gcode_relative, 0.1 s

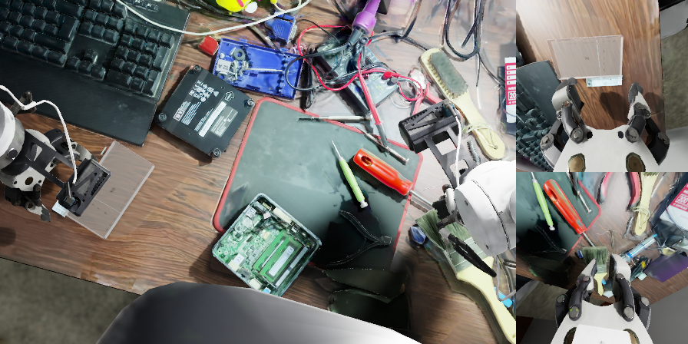R 397 -216 97, 22 0 -98, 64 -75 14, 21. L 276 311 41, -10 -35 -93, -95 31 -1, 85. Camera 184 5 1008, 18 5 -98, 26 -97 0

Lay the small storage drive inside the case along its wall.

T1 G91 G1 X-0.4 Y0.0 Z-0.3 A0.0 B0.0 C0.0 S21.6
T2 G91 G1 X0.4 Y-0.9 Z-0.2 A0.0 B0.0 C0.0 S85.5
